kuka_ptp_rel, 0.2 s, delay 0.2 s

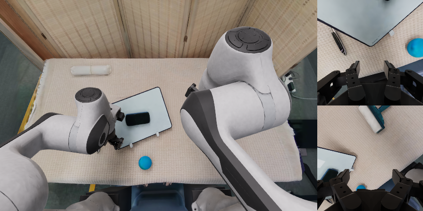R joints 16 -41 -3 -151 -2 110 14, 324 -176 332, -1 0 -100, -70 -71 1, 80. L joints -4 -23 -13 -166 -7 129 -33, 259 180 142, -25 7 -97, -37 -93 3, 46. Camera 130 -30 870, 38 0 -92, -4 -100 -1

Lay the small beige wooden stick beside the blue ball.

R: GRIP(80.4)
L: PTP_REL {A1 5.43, A2 4.39, A3 4.04, A4 4.63, A5 2.51, A6 -1.25, A7 0.73}
L: GRIP(46.0)
